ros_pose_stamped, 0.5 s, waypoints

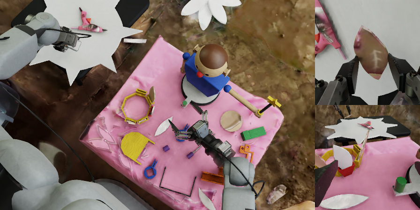R 429 121 115, 19 94 -27, 98 -20 0, 100. L 386 656 44, 22 23 -95, -91 -29 -29, 39. Camera 158 -1 1275, 20 16 -97, 64 -77 0
right_pose: {position: {x: 0.4288, y: 0.1210, z: 0.1148}, orientation: {x: -0.615, y: -0.505, z: -0.470, w: 0.382}}
right_gripper: {position: 0.1004}
left_pose: {position: {x: 0.3857, y: 0.6562, z: 0.0441}, orientation: {x: -0.803, y: 0.573, z: -0.025, w: 0.160}}
left_gripper: {position: 0.0389}

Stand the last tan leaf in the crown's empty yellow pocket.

right_pose: {position: {x: 0.4288, y: 0.1209, z: 0.1147}, orientation: {x: -0.616, y: -0.505, z: -0.470, w: 0.382}}
left_pose: {position: {x: 0.3922, y: 0.5543, z: 0.0831}, orientation: {x: -0.823, y: 0.470, z: -0.284, w: 0.147}}
left_gripper: {position: 0.0000}
